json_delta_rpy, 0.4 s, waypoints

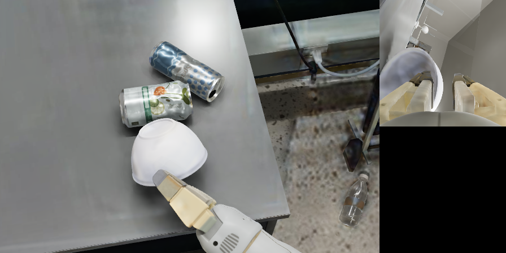R 555 10 85, 69 70 18, -45 22 87, 29. Camera 171 22 938, 48 -6 -87, -13 -99 0

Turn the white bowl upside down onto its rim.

{"arm": {"position": {"x": -32.9, "y": -13.4, "z": 2.0}, "rotation": {"roll": 1.1, "pitch": 10.1, "yaw": 0.8}, "grip": 0.53}}
